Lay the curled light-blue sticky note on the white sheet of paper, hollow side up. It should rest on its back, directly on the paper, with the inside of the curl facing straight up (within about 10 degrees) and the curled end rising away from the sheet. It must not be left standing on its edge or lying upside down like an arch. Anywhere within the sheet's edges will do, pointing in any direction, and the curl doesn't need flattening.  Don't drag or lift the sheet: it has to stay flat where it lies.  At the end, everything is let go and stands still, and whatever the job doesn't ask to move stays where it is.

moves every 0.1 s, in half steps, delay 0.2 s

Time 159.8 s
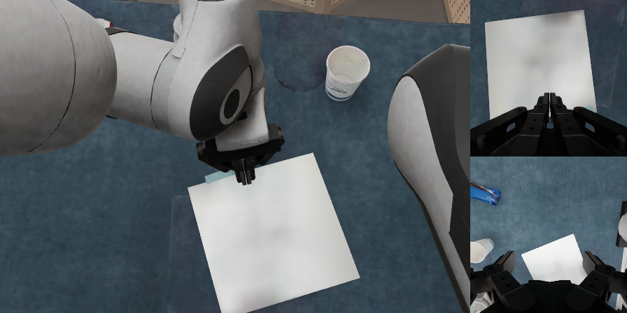C570 R558648306502600499489500401085e545562189 L501698316513593465402506481003e438561268

L544518444448508480498
L540532449448508480498
L531548465450506482498
L522556478457504483498
L512544495475502490498
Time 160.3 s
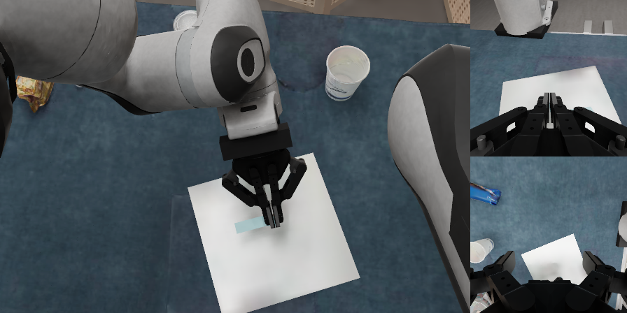C570 R558648306502600499489500401085e545562189 L512703300523563426403514482003e438573289

L508532499490502495498
L504516500
L504514498498502500498
L500516502
L500514502
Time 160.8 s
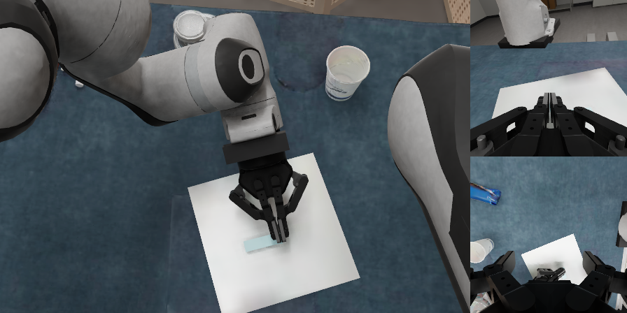C570 R558648306502600499489500401085e545562189 L514712297525548416403517482003e438588304

L500506502
hold
hold
hold
L500502502498500498540
L502500500498500498540
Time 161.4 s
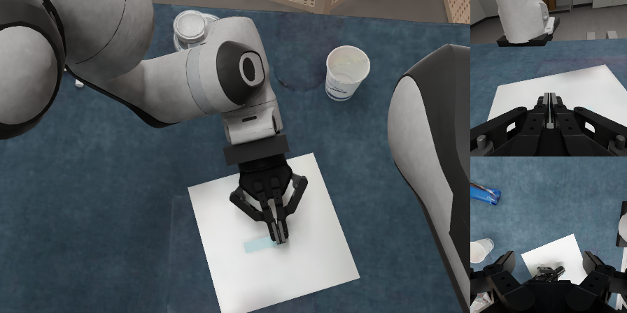C570 R558648306502600499489500401085e545562189 L514714297525547415403517481003e438590305

L502500500498500498540
L500498500500500500540
L495470516500500500537
L490444533500500500529
L487422541500498500520
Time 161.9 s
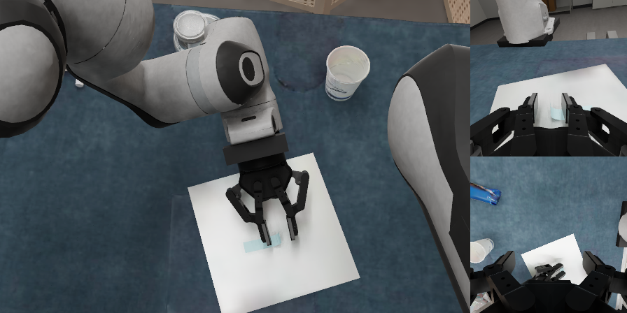C570 R558648306502600499489500401085e545562189 L514714298525547415403518482036e438590305

L488424533500498500512
L494430521
L495428518
L499454510
L498484502
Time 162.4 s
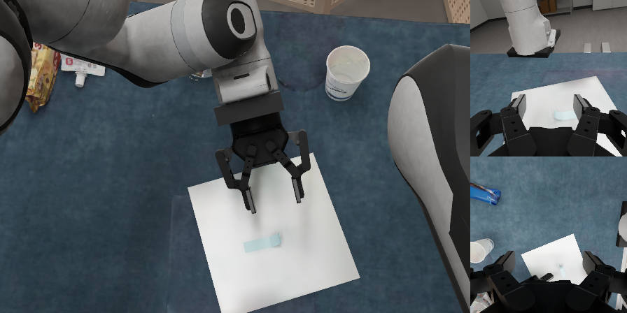C570 R558648306502600499489500401085e545562189 L511696306525547416403518481060e435583300

L502506494
L504504498
hold
hold
hold
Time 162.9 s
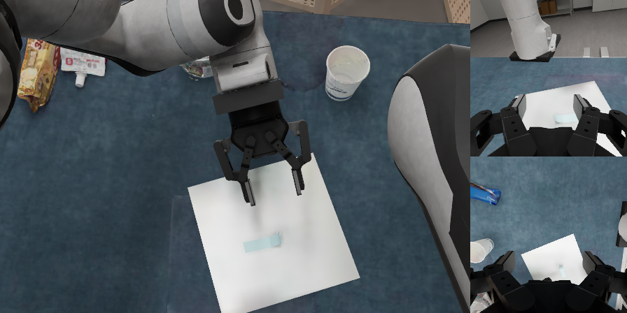C570 R558648306502600499489500401085e545562189 L511693307525547415403518481060e434580298

hold
hold
hold
hold
hold
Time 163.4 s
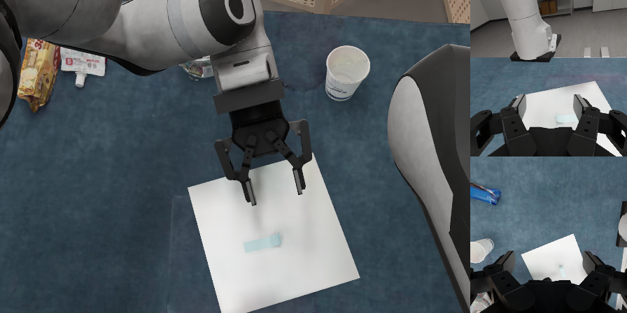C570 R558648306502600499489500401085e545562189 L511692307525547415403518481060e434580298

hold
hold
hold
hold
hold
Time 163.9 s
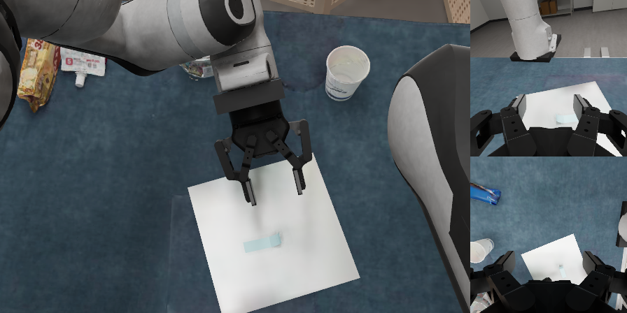C570 R558648306502600499489500401085e545562189 L511692307525547415403518481060e434580298

hold
hold
hold
hold
hold
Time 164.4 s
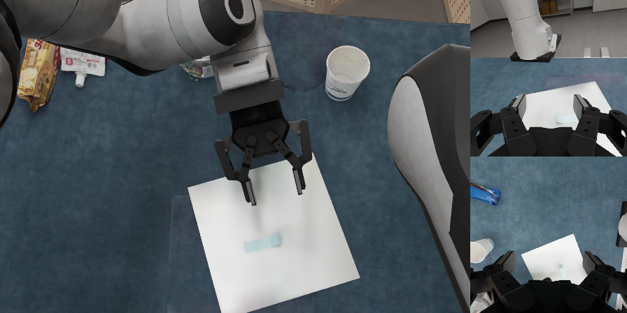C570 R558648306502600499489500401085e545562189 L511692307525547415403518481060e434580298

done
